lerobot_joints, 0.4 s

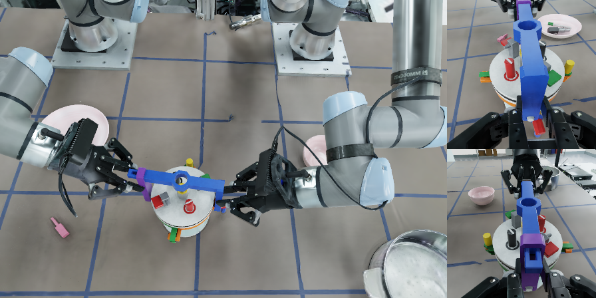R joints 79 -69 110 -125 -34 -99, 593 -127 170, 11 83 -55, 99 -12 1, 26. L joints -88 -122 -91 -73 38 -250, 618 52 151, -13 -79 -60, -99 17 -1, 27. Camera 876 14 801, -50 5 -86, 1 100 5
{"right_j1.pos": 78.9, "right_j2.pos": -69.3, "right_j3.pos": 109.6, "right_j4.pos": -125.4, "right_j5.pos": -34.0, "right_j6.pos": -98.5, "right_grip.pos": 30, "left_j1.pos": -88.1, "left_j2.pos": -121.9, "left_j3.pos": -90.8, "left_j4.pos": -72.8, "left_j5.pos": 38.4, "left_j6.pos": -249.7, "left_grip.pos": 30}

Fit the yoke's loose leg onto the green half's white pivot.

{"right_j1.pos": 78.7, "right_j2.pos": -69.4, "right_j3.pos": 109.8, "right_j4.pos": -125.0, "right_j5.pos": -33.7, "right_j6.pos": -98.8, "right_grip.pos": 43, "left_j1.pos": -88.1, "left_j2.pos": -121.9, "left_j3.pos": -90.8, "left_j4.pos": -72.8, "left_j5.pos": 38.4, "left_j6.pos": -249.7, "left_grip.pos": 0}
